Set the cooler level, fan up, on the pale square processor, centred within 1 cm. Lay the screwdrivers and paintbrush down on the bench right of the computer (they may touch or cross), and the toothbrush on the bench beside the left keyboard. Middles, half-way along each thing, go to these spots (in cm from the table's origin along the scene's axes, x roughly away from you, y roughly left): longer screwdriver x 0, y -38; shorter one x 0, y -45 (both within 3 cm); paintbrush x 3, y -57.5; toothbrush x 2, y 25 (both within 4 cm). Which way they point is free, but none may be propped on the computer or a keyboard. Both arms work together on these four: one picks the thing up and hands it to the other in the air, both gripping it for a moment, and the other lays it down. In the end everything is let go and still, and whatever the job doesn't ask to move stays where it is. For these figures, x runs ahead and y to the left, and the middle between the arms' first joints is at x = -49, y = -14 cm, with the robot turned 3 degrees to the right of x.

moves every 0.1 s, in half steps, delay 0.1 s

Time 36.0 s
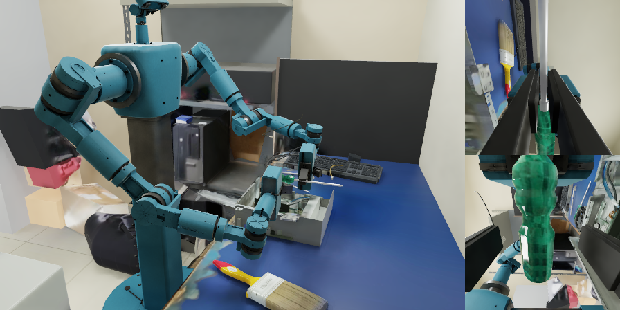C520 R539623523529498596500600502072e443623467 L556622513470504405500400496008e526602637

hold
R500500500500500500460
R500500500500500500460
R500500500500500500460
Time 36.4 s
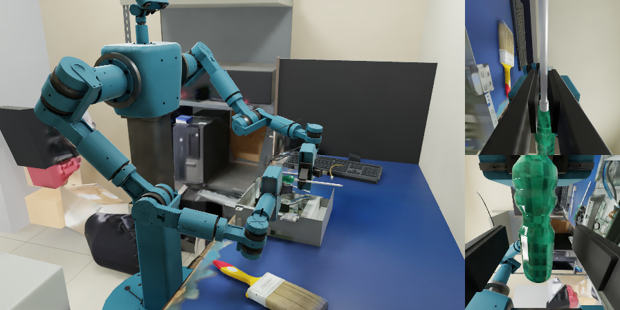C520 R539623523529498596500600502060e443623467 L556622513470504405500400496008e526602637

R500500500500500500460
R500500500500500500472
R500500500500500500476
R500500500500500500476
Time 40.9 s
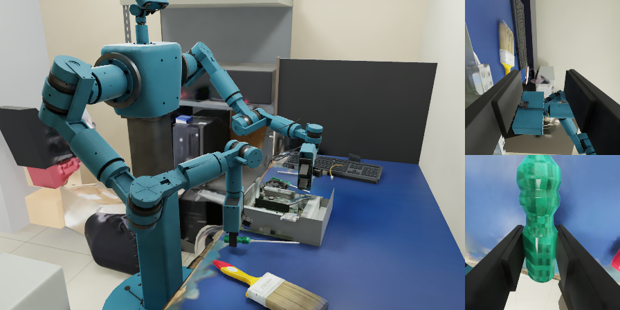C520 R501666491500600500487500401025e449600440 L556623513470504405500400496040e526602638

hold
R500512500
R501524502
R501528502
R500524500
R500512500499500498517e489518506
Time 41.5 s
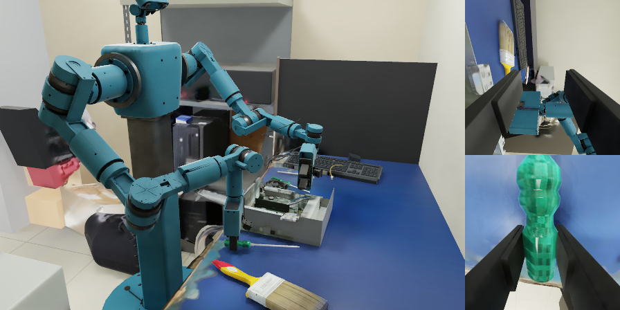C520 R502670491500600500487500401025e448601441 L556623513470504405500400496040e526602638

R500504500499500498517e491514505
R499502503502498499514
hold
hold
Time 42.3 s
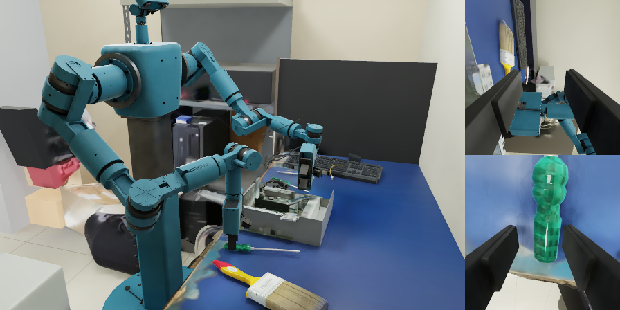C520 R501665492500600500488500401041e448602441 L556623513470504405500400496040e526602638

R505398502531504493531
R503400497537504491519e466504464
R501400497537504491500e466510472
R500446500522504496500
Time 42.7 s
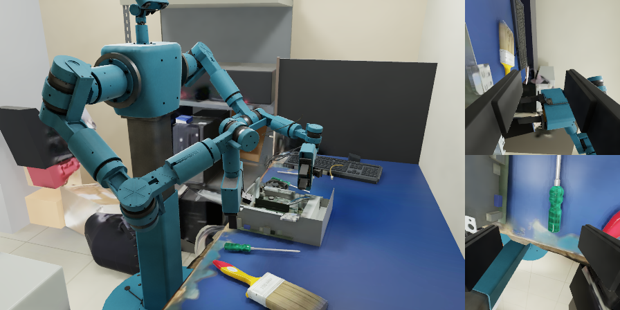C520 R502645492505598519487519403072e445598434 L556623513470504405500400496040e526602638

R501486497
hold
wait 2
L497504514503506497500e504496505
L490518550512516487500e515496524
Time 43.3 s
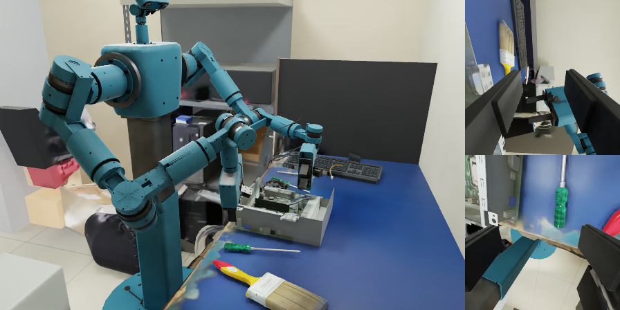C520 R502638492507596528485529405072e443599432 L555623514469505405500400495040e527602639

L490542597527528473500e525496553
L495570646543536465500e535492573
L513586689557534463500e536490589
L534592724569530460500e535486596
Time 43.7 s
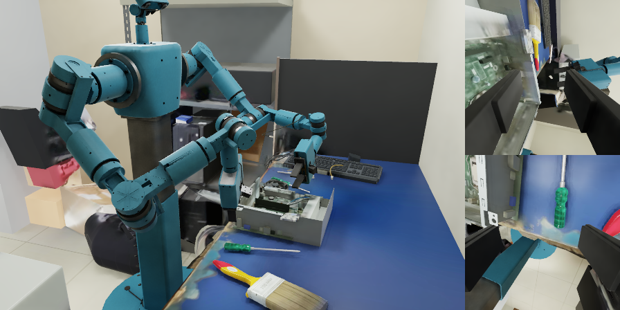C520 R502638492507596528485529405072e443599432 L553634538453535419477406473040e532601649

L554582738574522463500e531480593
L566558723569512467500e525478582
L560532685556504473500e517482564
L539512614533500484500e510488539
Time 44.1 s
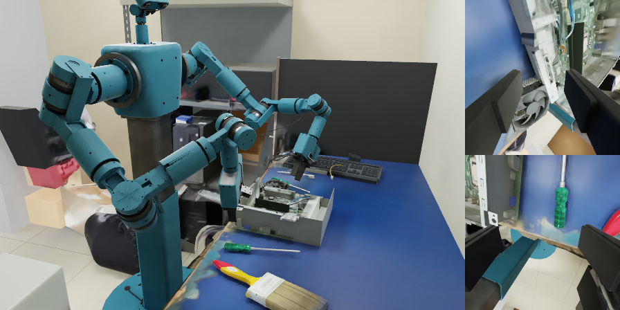C520 R502638492507596528485529405072e443599432 L564650585458580456451440437040e538598666

L515504541511500494500e504494516
L503500508
hold
hold
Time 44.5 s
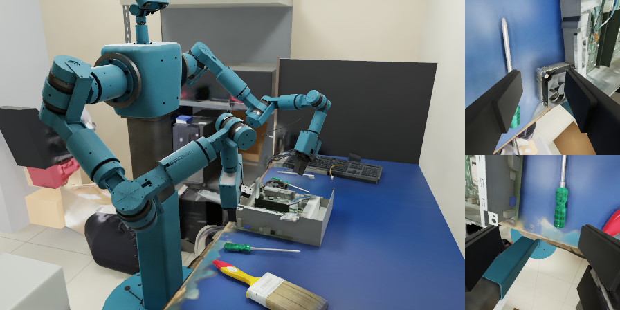C520 R502638492507596528485529405072e443599432 L568651596463585464448449432040e539596672

hold
L499508504507500495500e501500497
L499530522524504483500e499502498
L500546534538508469500e499506498
L500548536543510459500e497508499
L499538526538512457500e496510499
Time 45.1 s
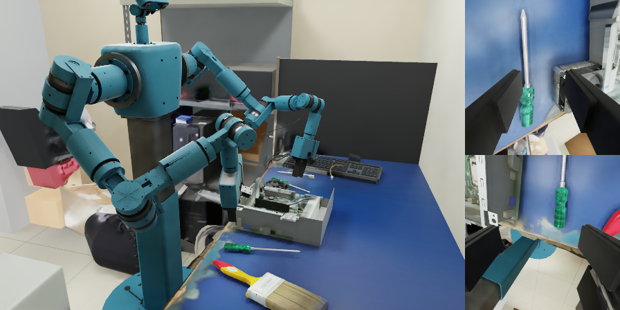C520 R502638492507596528485529405072e443599432 L568656599473594479441467427040e539597671

L495524515525512463500e496510499
L495512504513508476500e496508501
L496504501505504492500e498504501
hold
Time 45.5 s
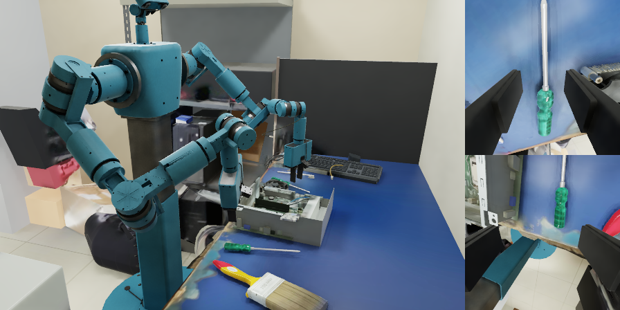C520 R502638492507596528485529405072e443599432 L568661603499600500431499427040e538599671

hold
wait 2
L498512501500498500491
L498524501500498500491
L496530499
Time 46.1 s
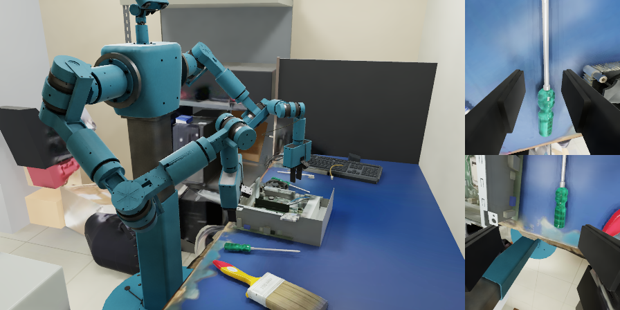C520 R502638492507596528485529405072e443599432 L567663603499600501431500427033e537600671

L496528499500498500500e475538490
L494528502e470540487
L490532497500498500500
L496524499
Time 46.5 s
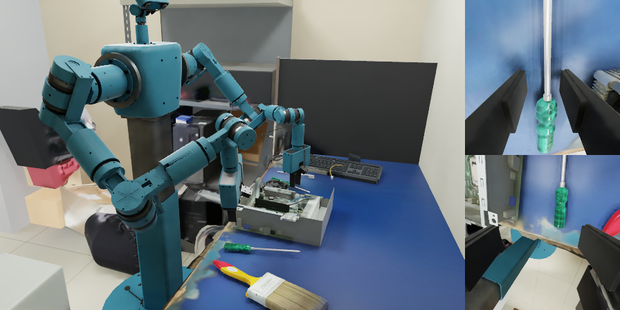C520 R502638492507596528485529405072e443599432 L567669604500600501432501426031e534605670

L498510501500498500469
L498502501500498500469
L500500500500500500482
L500500500500502500493
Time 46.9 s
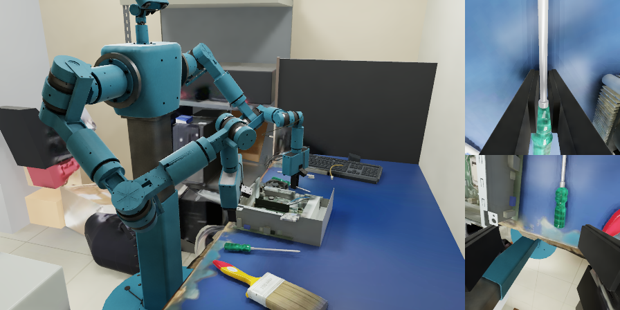C520 R502638492507596528485529405072e443599432 L567671604500600501433501425008e533607670

L500500500500500500493
L500500500500500500493
L500454500
L500410500
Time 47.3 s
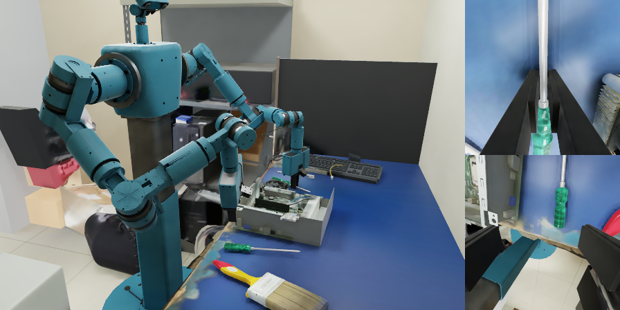C520 R502638492507596528485529405072e443599432 L566669604500600502433501426008e533606670

L499410473484496508493e514480491
L494426449469492515493e504492492
L493432445468490518493
L493432445468492518493
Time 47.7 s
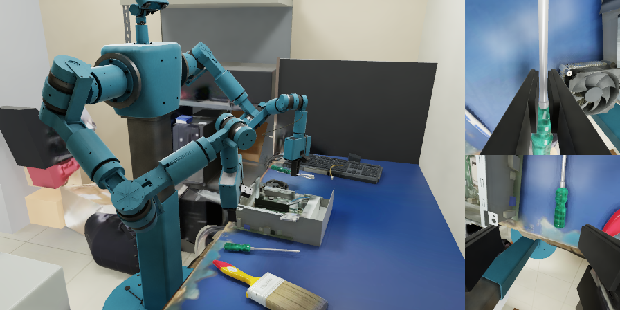C520 R502638492507596528485529405072e443599432 L565655599493599491436489424008e535603669

L493432445468492518493
L493432445468490518493
L497460469481494511493
L500490494
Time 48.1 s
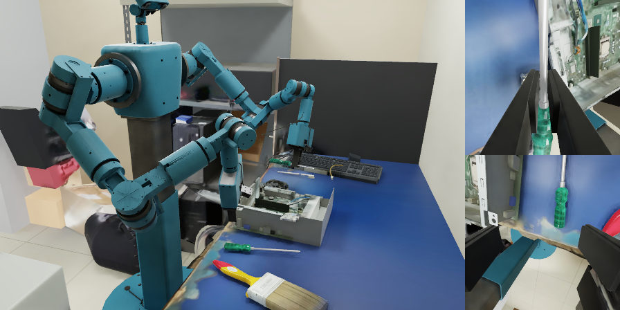C520 R502638492507596528485529405072e443599432 L563640587482592467444462426008e536601667

hold
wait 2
L493502488496502501493e499502496
L475504454484506510493e496504489
L452504413472512523493e491508476
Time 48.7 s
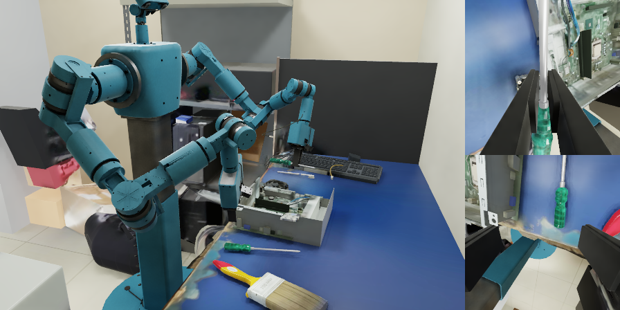C520 R502638492507596528485529405072e443599432 L562638584479590461445456429008e535602666

L434496381460512531493e487512464
L429480357447508536493e483516459
L436464347442500540493e479516454
L455450346441490543493e477514449
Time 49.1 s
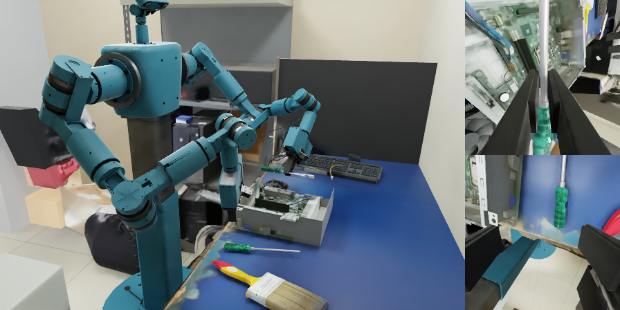C520 R502638492507596528485529405072e443599432 L549635557457564437454424454008e533604659

L479444354443482542493e477514449
L504450371452472539493e476512451
L525462393462468535493e476512458
L535480419472470529493e481508464
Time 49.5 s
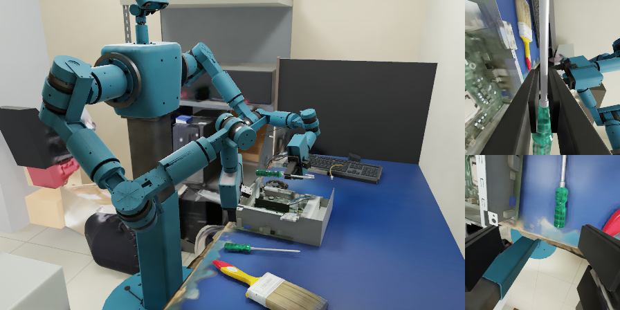C520 R502638492507596528485529405072e443599432 L547624527457520412485402485008e528607649

L535492443482474521493e484506474
L521498469490484512493e490506484
L507500489496494506493e496502495
hold
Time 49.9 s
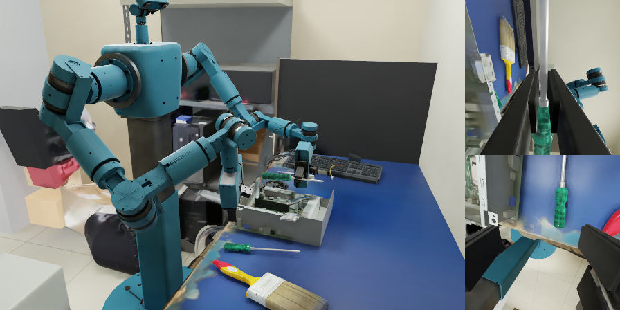C520 R502638492507596528485529405072e443599432 L553622517470504405499400496008e525608644

hold
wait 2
R503498509504498499500e501504504
R512494534517494500500e502516516
R525486563536490500500e503530531
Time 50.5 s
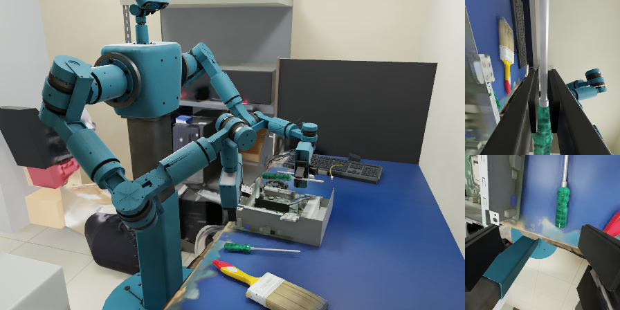C520 R502638494506595531487531406072e443600434 L553622517470504405500400496008e525608644

R538474586552490498500e502544546
R548462598567492497500e500554558
R557452599576496494500e497560569
R565450585579502490500e491564576
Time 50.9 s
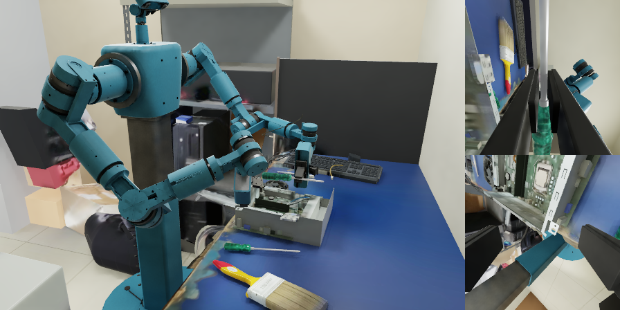C520 R511631512505574568495568427072e443609443 L553622517470504405500400496008e525608644

R569454567581508488500e487562581
R568466546577516489500e482558581
R563480526568522493500e480550575
R552494513556522495500e481540566
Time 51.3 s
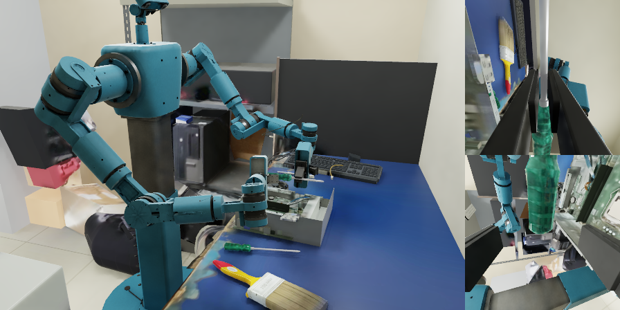C520 R526622524517524596500597476072e441621459 L553622517470504405500400496008e525608644

R538504505542520498500e485528552
R522508503524512502500e490516531
R507504502509504501500e498506511
hold
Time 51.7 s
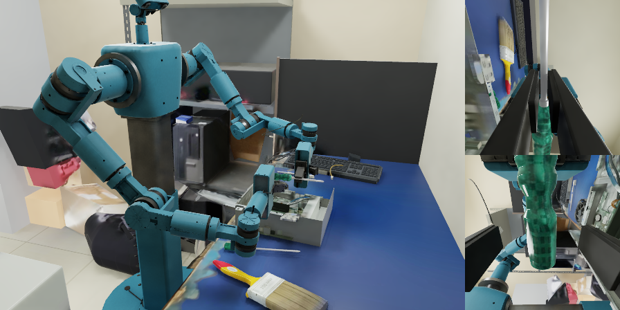C520 R533623525528499596500600501072e438627468 L553622517470504405500400496008e525608644

hold
hold
hold
R502500499500500500460
R500500500500500500460
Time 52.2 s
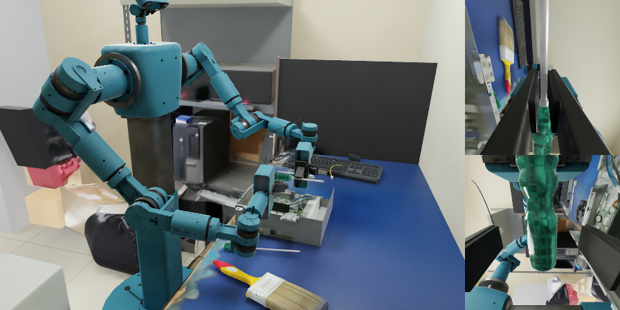C520 R533623525529499596500600501066e438627469 L553622517470504405500400496008e525608644

R500500500500500500460
R500500500500500500460
R500500500500500500472
R500500500500500500475
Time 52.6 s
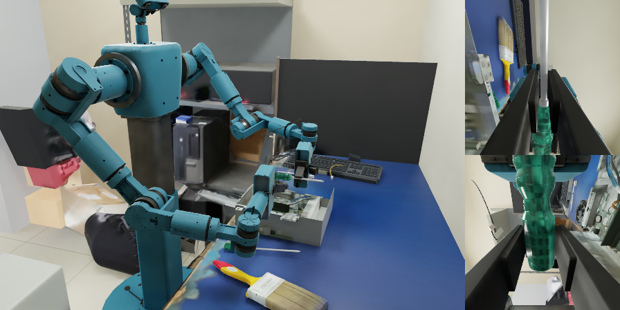C520 R533623525529499596500600501026e438627469 L553622517470503405500400496008e525608644

R500500500500500500475
R500500500500500500475
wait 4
L500500500500500500533
L500500500500500500533
L500500500500500500525
L500500500500500500509
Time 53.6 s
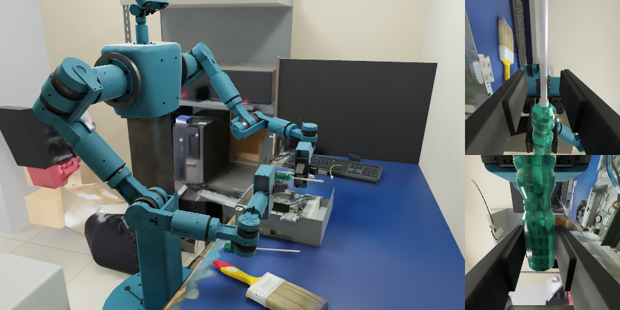C520 R533623525529499596500600501025e438627469 L553622517470503405500400496035e525608644

hold
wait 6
R496500489
R494500477
R492502473
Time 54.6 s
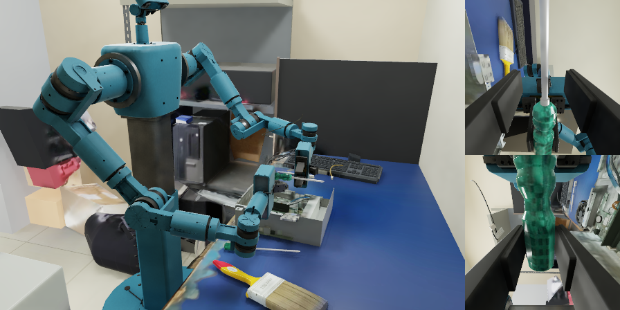C520 R533623524529498596500600502025e438627468 L553622517470503405500400496040e525608644

R492500473
R496500484
R492474473483500506490
R486448456467500510490
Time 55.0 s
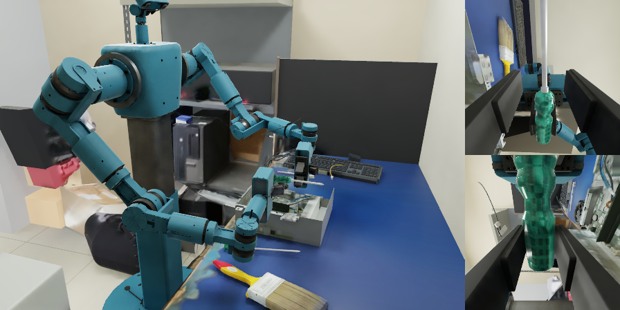C520 R531622520529501596499600499025e437626464 L553622517470503405500400496040e525608644

R484436444462500507490
R485436446462500507490
R487436445462500507490
R487436445463498509490
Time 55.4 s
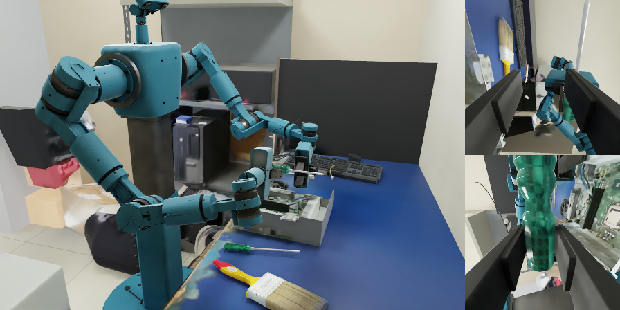C520 R528609509528528592491596474025e439618450 L553622517470503405500400496040e525608644

R494462466478500504490
R500488489493500498490
hold
hold
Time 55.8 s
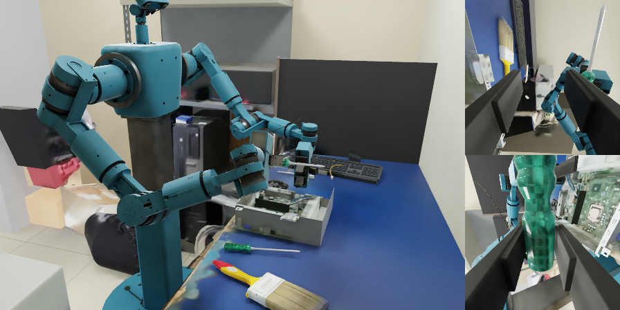C520 R527602503526541588489591461025e443610442 L553622517470503405500400496040e525608644

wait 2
R494520502492500503490e499500498
R481570505474498511490e498498494
R462628501450494520490e497492491
R445672482429494528490e498490488
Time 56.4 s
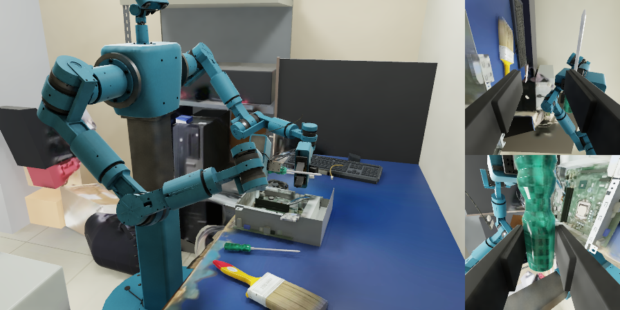C520 R524613504522554581484584448025e443609442 L553622517470503405500400496040e525608644

R432686452418496527490e496490489
R427676422415496524490e495490487
R429650404418496519490e496490489
R439614401426498514490e497492491
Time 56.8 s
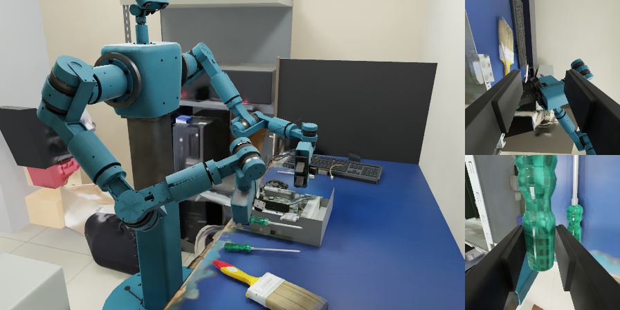C520 R512647494507590542474542413025e442607439 L553622517470503405500400496040e525608644

R456574418443498508490e498494494
R475538449467498503490e499496496
R491514482487500500490e499498498
R499504496
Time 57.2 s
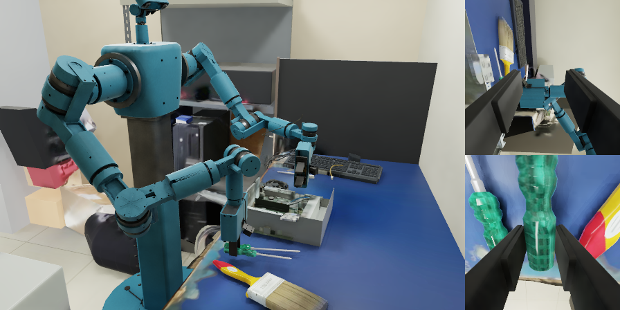C520 R502665477500600501474501403025e441606438 L553622517470503405500400496040e525608644

hold
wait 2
R500512500 L500500500500500500493
R498522501499500496490 L500502500500500500493
R496528499498500494490
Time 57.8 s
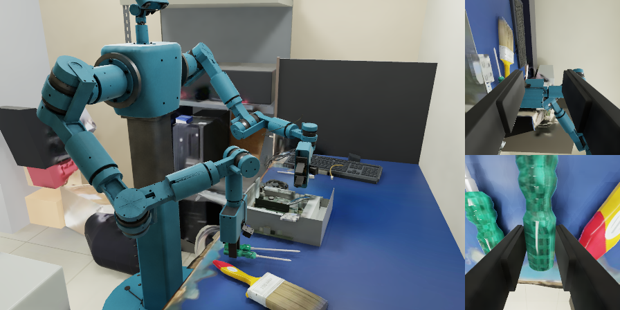C520 R502666477501600499474500404025e441607438 L553622517470503405500400496035e525608644

R497520499
R498508501500500500514 L500500500500500500494
R500502500500500500514 L500500500500500500494
R500500500500500500512
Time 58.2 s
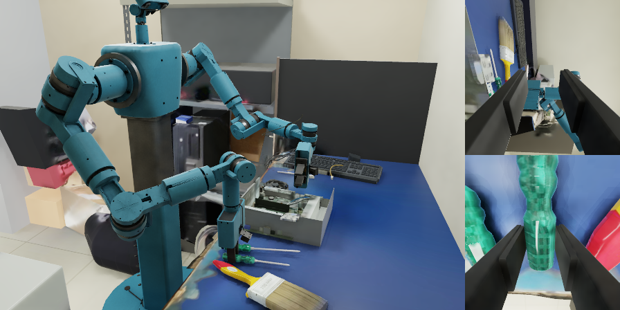C520 R501670477503600499474500404032e438608438 L553622517470503405500400496029e525608644

hold
hold
hold
R500488500 L500500500502500499493
R500476500 L500500500500500500493
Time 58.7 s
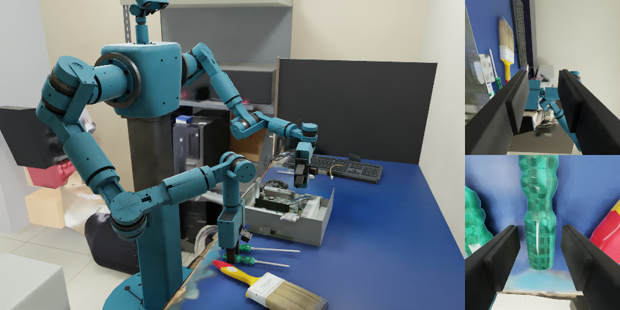C520 R501670477503600499474500404038e439608438 L553622517470504405500400496026e525608644

R502472499
R502472499 Le508494505
R502472499 Le509494507
R500472500
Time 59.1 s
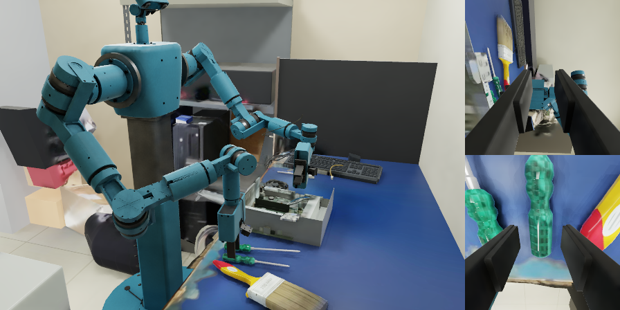C520 R501664477503600499474500403038e440606437 L552622516470503405500400497021e525607644

R500472500
R502476499
R503478503501496496461 L500500500500500500493
R503476509500492494461 L500500500502500499493
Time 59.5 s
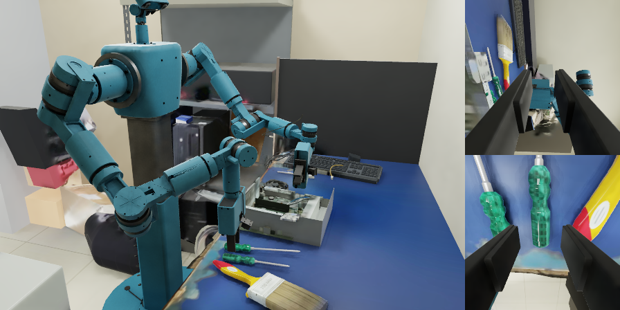C520 R501659477504600499474500403032e442604436 L552622516470503405500400497019e526607644

R502474510500492494474e505504507
R502472510500492494489e505504509
R503474514501490496500
R504474511499490496500
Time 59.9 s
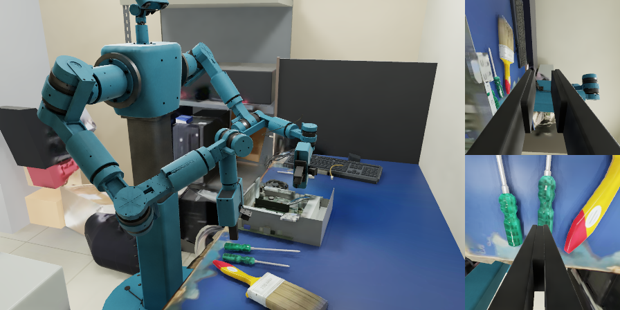C520 R502653479508600499480501402000e442604437 L552622516470504405500400496014e526607645

R504474511498492494500
R503480508500494494500
R501480508501492496500 L500500500500500500494
R502476510499492496500e505504509 L500500500500500500494
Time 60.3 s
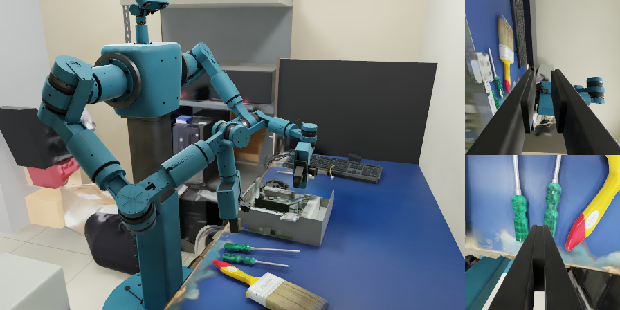C520 R502649481511599499485501401000e443603437 L552622516470504405500400496014e526607645

R503474509500492494500e507506512 Le508492505
R503474514500490494500 Le508492505
R502474512500492494500
R504472511500492494500
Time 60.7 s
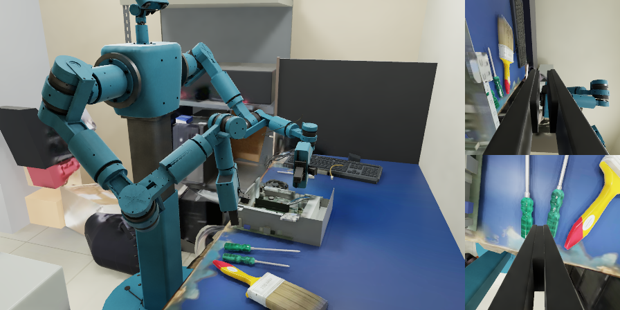C520 R502643483515599499492501400000e445603438 L552622516470504405500400496007e527606645

R503474509500490494500
R503480508499492496500
R501480508499494496500e507506514 L500500500500500500494
R502476510500492494500e508508516 L500500500498500501494
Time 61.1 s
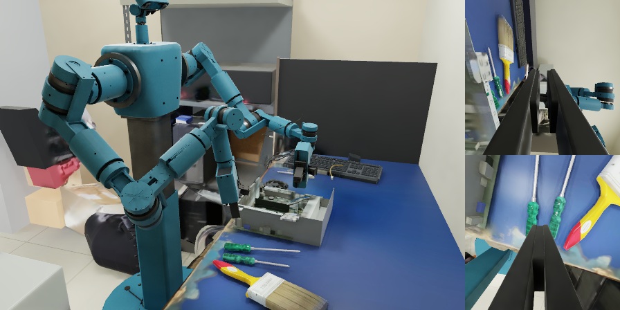C520 R503638484519598500497500400000e446601438 L552622516470504405500400496007e527606645

R503474514500490494500
R502474512501492496500
R504474511501492496500
R503474509500490494500
